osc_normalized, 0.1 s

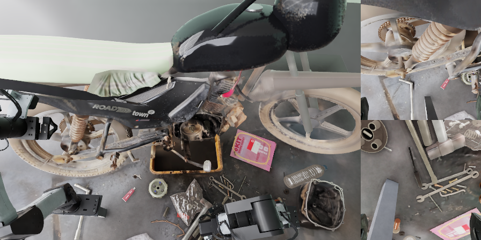R -13 -227 254, 18 -13 -98, 84 53 8, 94. L 196 444 706, 48 -1 -88, -1 -100 1, 98. Camera -93 -13 1325, 48 0 -88, 5 -100 2

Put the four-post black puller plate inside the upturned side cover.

[-0.103, -0.035, -0.138, 0.025, 0.054, 0.172, -0.90, 0.000, 0.000, 0.000, 0.000, 0.000, 0.000, -1.00]
